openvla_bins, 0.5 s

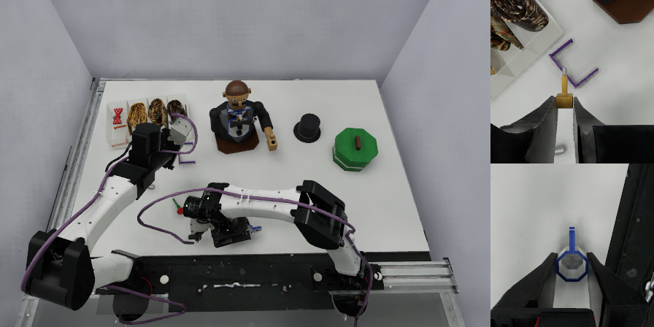R 2 198 938, 16 47 87, 20 85 -49, 36. L -214 -44 954, 27 -41 87, 85 53 -1, 16. Camera 962, 3 -50 -87

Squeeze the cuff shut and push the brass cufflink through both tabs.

128 128 128 128 127 129 0 128 128 128 128 128 128 0
